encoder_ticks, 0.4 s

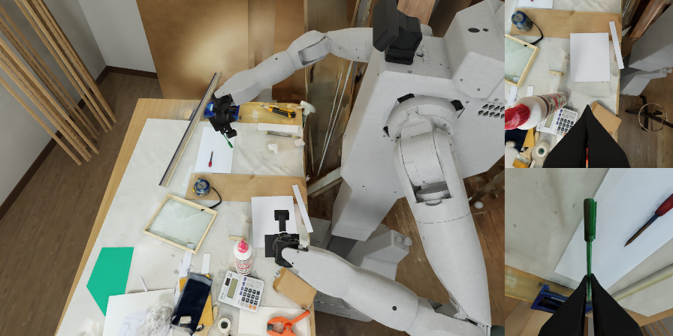R joints -56 -39 79 76 29 3 73, 643 -201 69, 5 -5 -100, 75 67 1, 7. L joints -38 45 25 -131 -11 27 82, 297 332 209, 12 -47 -88, -97 -24 -1, 0. Camera 293 750 1195, 12 -57 -82, -98 -22 0
1408,1605,2941,2908,2372,2078,2880,7,1613,2556,2335,559,1921,2352,2985,0

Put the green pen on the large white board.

1401,1702,2905,2775,2336,1927,2901,0,1613,2556,2335,559,1921,2352,2985,0
